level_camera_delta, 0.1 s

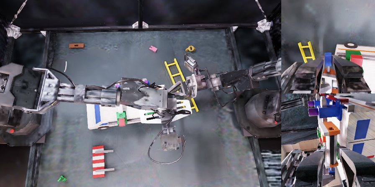R 93 683 234, -97 19 -16, 19 98 3, 17. L 97 679 162, 19 98 3, -97 19 -15, 12. Camera 822, 1 94 34, 100 -1 0

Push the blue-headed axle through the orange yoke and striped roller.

R500500500500500500497 L497501514501499500488
